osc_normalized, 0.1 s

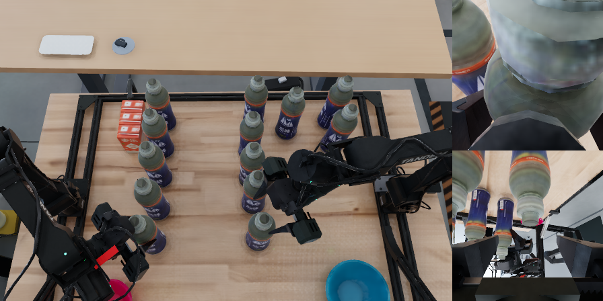R -91 -73 260, -26 67 -70, -94 -35 1, 78. L -104 213 158, 47 -61 -64, -79 -61 1, 64. Camera -293 4 1018, 42 1 -91, -1 -100 -1

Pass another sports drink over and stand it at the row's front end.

[0.011, -0.044, -0.025, 0.003, 0.003, -0.021, -0.99, 0.000, 0.000, 0.000, 0.000, 0.000, 0.000, 0.42]
